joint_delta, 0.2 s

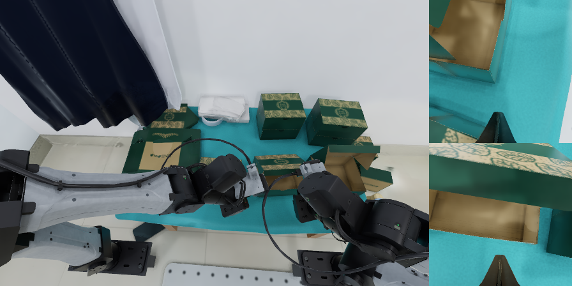R joints 52 42 27 -46 24 29, 169 -205 96, 59 10 -80, 25 -96 6, 0. L joints -64 91 48 -6 4 8, 162 -60 84, 22 -63 -75, -96 -29 -4, 0. Camera -22 6 623, 55 5 -83, 5 -100 -3

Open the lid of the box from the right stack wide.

R496466490511460477500 L498486500527443462500
